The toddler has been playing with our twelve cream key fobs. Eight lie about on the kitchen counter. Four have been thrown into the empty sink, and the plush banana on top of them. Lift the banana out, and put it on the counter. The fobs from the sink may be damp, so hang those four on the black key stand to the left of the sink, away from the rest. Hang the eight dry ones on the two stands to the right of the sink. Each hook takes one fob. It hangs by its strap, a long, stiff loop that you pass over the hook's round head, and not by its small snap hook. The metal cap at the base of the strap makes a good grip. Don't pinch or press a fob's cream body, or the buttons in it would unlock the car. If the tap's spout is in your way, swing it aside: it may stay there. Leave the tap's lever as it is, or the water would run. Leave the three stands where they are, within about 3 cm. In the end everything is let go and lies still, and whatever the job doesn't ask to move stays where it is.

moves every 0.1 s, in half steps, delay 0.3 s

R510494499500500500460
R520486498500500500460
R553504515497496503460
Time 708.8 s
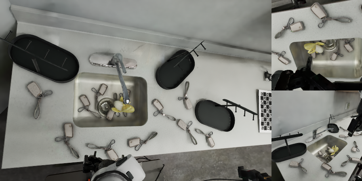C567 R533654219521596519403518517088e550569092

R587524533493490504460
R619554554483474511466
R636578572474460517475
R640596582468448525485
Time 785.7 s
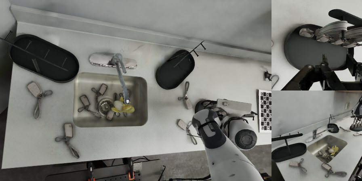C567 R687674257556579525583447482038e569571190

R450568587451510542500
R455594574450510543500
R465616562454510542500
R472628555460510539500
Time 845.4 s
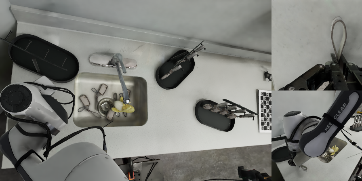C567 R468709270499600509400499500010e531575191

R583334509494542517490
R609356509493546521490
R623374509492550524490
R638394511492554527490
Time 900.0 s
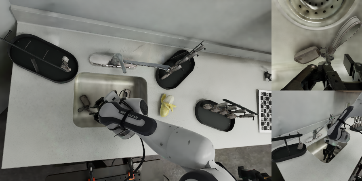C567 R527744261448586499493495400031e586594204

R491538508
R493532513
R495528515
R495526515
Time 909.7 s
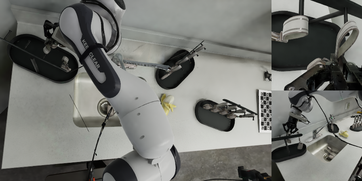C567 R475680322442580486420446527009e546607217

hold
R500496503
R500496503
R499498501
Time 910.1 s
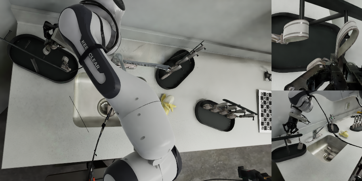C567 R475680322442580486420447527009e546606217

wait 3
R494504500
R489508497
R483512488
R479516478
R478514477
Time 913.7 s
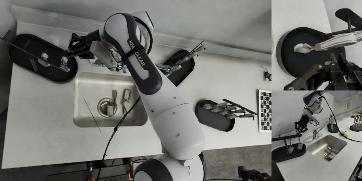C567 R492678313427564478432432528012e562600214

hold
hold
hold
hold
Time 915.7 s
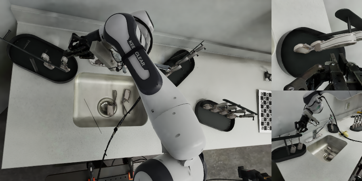C567 R492678313427564478432432528012e562600214

hold
hold
hold
hold
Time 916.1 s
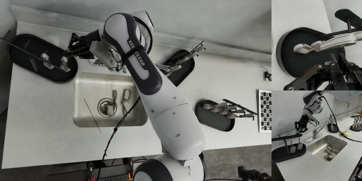C567 R492678313427564478432432528012e562600214

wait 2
R497502494
R493502487
R492502480
R489500474
R491498473
R491498473
R493500476
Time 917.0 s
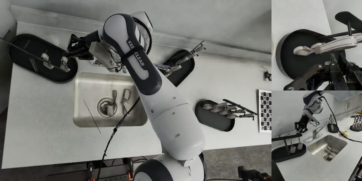C567 R491678311426564477432432528012e562599214

R495502477504504499500
R498504480504504499500
R497504483506504500500
R500502489506504500500
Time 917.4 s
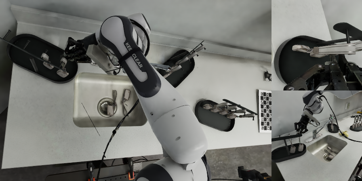C567 R489678307427563475432432529012e562596212

R502502493506504500500
R501500496
hold
hold
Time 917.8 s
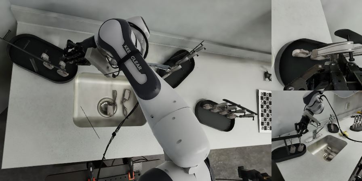C567 R489678305427564476432433529012e562594211

hold
hold
hold
hold
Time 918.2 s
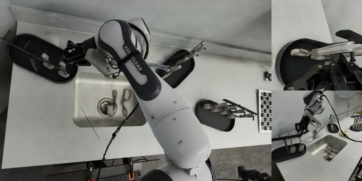C567 R489678305427564477432432529012e562593210

hold
hold
hold
hold
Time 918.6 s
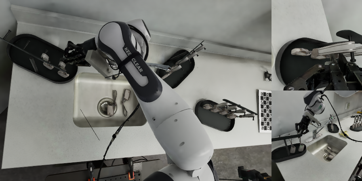C567 R489678305426564478432432528012e563592210

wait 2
R503498509
R507498516
R521498524
R535500533
R572494517
R603492498
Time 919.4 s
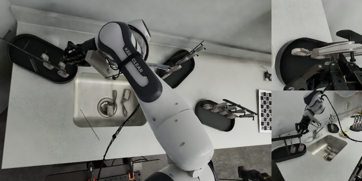C567 R489678305426564479432432528012e563592209

R613490444508484503500
R608482393521474507500
R588482346542456512519
R570482316558444517519
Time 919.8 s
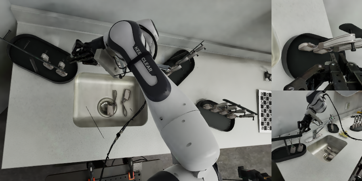C567 R498676307425564480433431528012e566590208

R571496315570436515516
R580512326580432514507
R599530358588428510500
R612544389592426509500
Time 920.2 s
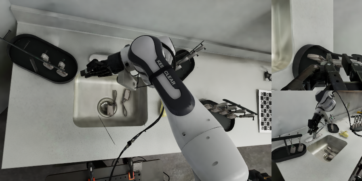C567 R511673289424561477438422496027e573579197

R624554424596420505500
R631562451600414500500
R633572474599406493500
R630576488598400486500
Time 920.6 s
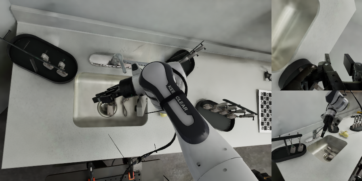C567 R525677268427564477457431442031e574568184

R622584505592396480500
R614590515591392476500
R596604527583388470500
R581618538578386466500
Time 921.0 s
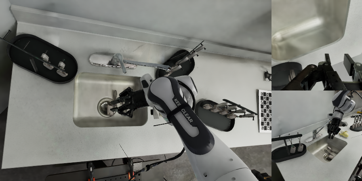C567 R544688263437576482492472404031e576566179

R554638548567382460500
R530652554562382457500
R506668555552384453500
R492676555543390450500e498594616
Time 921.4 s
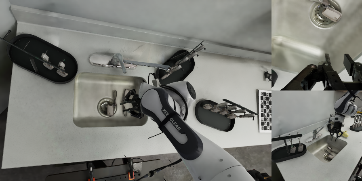C567 R560703264460591490545509411031e577567180

R488662548530410457500e482596614
R489648544523428464500
R496616540516454476500
R502588540510474485500
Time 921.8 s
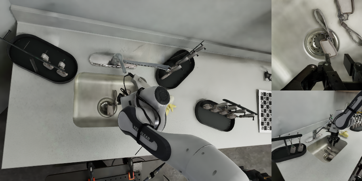C567 R563725269488599499588510454031e578575191

R506556541506488492500
R509534541506494494500
R506522538504498496500
R505518534504498496500
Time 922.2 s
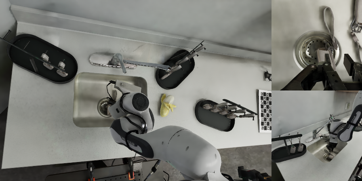C567 R561740269499600504597502477031e574583201

R504520530
R502520526
R501520521
R500516517
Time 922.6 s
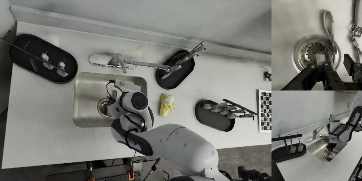C567 R562742271500600505598501479031e574585203

R500510511
R500502506
hold
R501494499
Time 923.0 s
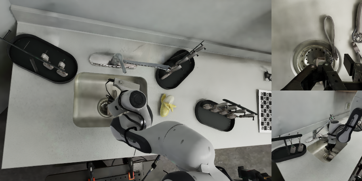C567 R562744273501600506598500479031e573587204

R500494497
R500494497
R500494497
R500494497
R500494497
R500494497
R500494497
R500504500
R500516503
R501530504
R500544506
R498550507
R497550511
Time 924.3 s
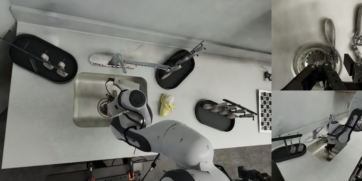C567 R562745274501600506598500479031e573589205

R497544511
R498536513
R500526511
R500522511
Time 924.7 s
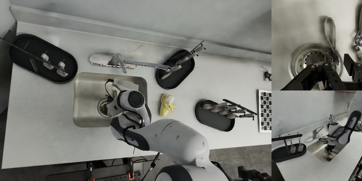C567 R562748274502600506598500479031e573591207

R498518510
R500518508
R498518507
R498516507
